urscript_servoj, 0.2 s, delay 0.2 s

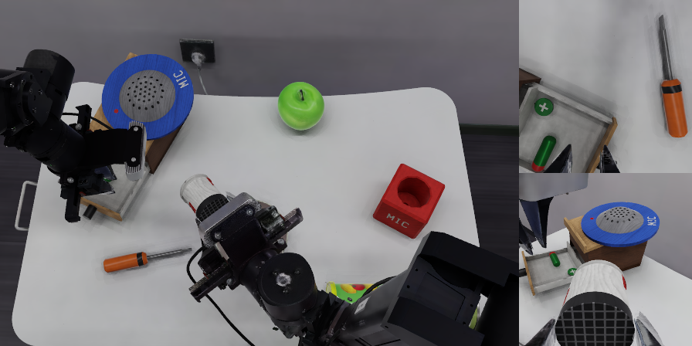R joints 59 114 33 67 23 -2, 290 42 147, 79 56 -26, 60 -79 10, 48. L joints -7 110 74 -49 19 81, 356 205 105, 0 -34 -94, -100 -2 1, 17. Camera 7 0 865, 43 -2 -90, 0 -100 2
servoj([1.0361, 1.9885, 0.5802, 1.1610, 0.3951, -0.0311]) # right
rq_move(116) # right
servoj([-0.1232, 1.9199, 1.2968, -0.8513, 0.3283, 1.4204]) # left
rq_move(207) # left

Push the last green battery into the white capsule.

rq_move(146) # right
servoj([-0.1144, 1.9240, 1.2712, -0.7267, 0.1513, 1.6751]) # left
rq_move(204) # left
